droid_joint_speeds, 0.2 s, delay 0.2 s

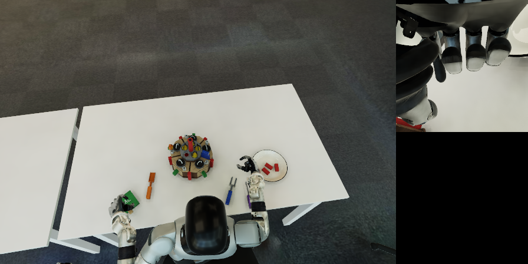R joints -7 -26 -2 -2 -16 30 18, 367 -190 82, 41 74 -53, -84 53 9, 31, tips -13 -75 136, -14 -119 135, 2 -82 86, 16 -84 82, 28 -86 76. L joints 47 39 36 -41 8 40 -25, 177 328 113, 50 -48 -72, 67 74 -3, 30, tips 15 75 136, 13 119 134, 17 82 84, 30 83 78, 44 87 71. Camera -136 10 1121, 56 0 -83, -2 -100 -2

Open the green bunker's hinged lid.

[0.00, 0.00, 0.00, 0.00, 0.00, 0.00, 0.00, 0.56, 0.000, 0.000, 0.000, 0.000, 0.000, 0.000, 0.000, 0.000, 0.000, 0.000, 0.000, 0.000, 0.000, 0.000, 0.000, -0.10, -0.25, 0.11, 0.25, -0.26, 0.15, 0.00, 0.56, 0.000, 0.000, 0.000, 0.000, 0.000, 0.000, 0.000, 0.000, 0.000, 0.000, 0.000, 0.000, 0.000, 0.000, 0.000]
